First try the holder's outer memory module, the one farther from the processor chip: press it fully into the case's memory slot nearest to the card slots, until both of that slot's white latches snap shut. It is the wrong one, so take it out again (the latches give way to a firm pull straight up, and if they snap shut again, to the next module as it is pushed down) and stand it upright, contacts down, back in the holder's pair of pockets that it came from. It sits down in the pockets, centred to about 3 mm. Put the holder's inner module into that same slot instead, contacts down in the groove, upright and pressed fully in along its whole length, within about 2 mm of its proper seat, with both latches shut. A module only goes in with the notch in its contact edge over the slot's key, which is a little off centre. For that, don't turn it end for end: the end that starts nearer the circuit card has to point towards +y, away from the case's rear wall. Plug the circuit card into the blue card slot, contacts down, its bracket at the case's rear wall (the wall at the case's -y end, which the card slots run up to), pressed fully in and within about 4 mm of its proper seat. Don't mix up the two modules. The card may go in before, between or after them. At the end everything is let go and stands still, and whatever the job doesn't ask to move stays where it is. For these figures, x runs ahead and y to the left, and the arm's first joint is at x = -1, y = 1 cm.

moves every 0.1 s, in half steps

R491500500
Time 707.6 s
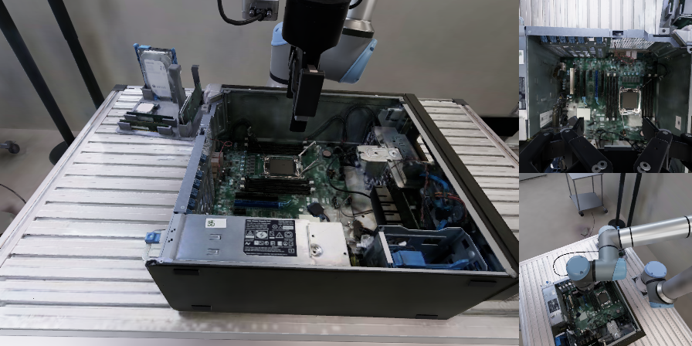C546 R517562345498600503502497600087

R466500503
R426502509
R380502518
R333504531499500498500
R293504550
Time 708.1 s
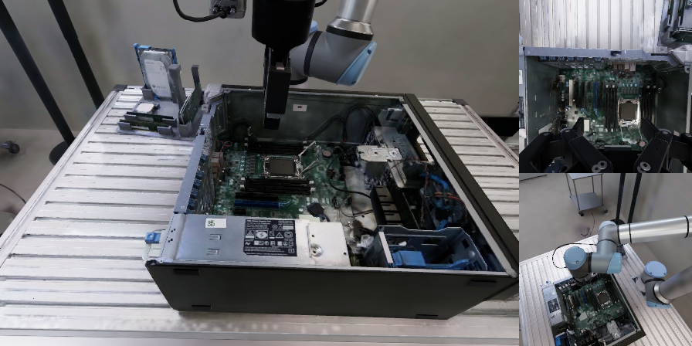C546 R505562346498600503502497600087

R263506575498500496500
R246506604
R302504590
R300504611
R304504633496500497500
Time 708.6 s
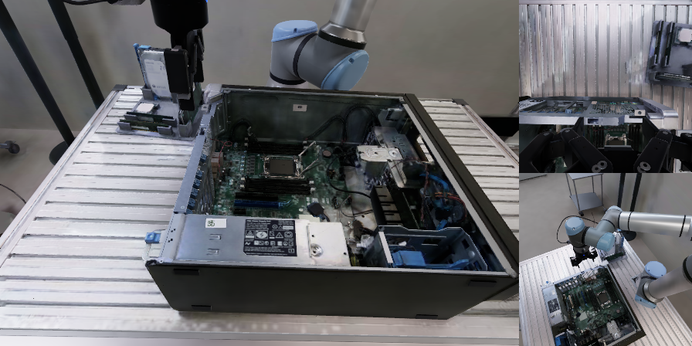C546 R471563359499600502502498600087

R299506658
R342504633
R352504644
R367504648
R379502651
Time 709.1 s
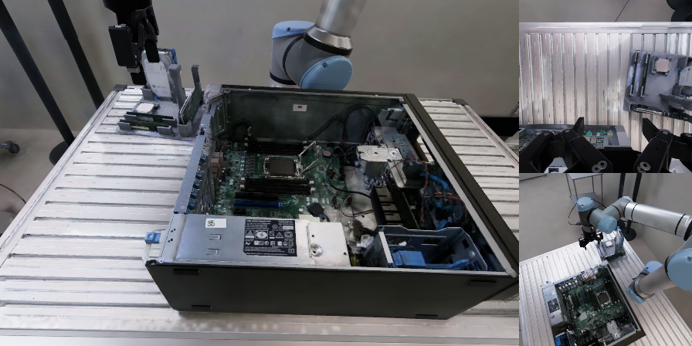C546 R447564380500600501502499600087

R396502640
R423502612498498501500
R450500577
R471500545
R485500525
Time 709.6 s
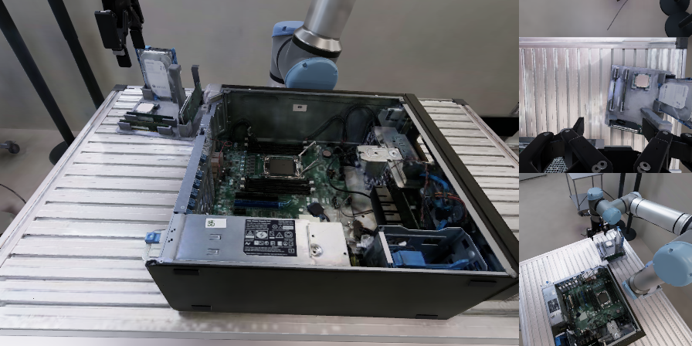C546 R436564395500600500501500600087

R494500512
R498500505
hold
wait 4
R493516499500502500500
R479556501500506500500
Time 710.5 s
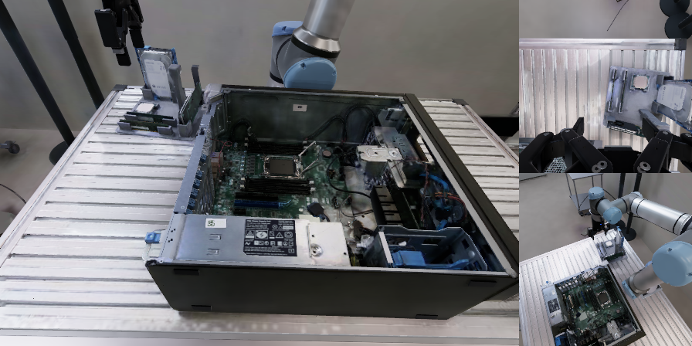C546 R435565397500600500501500600087

R462610505500512500500
R452662510500518500500
R454694515500520500500
R464696517499522498500
R478666515499518498500
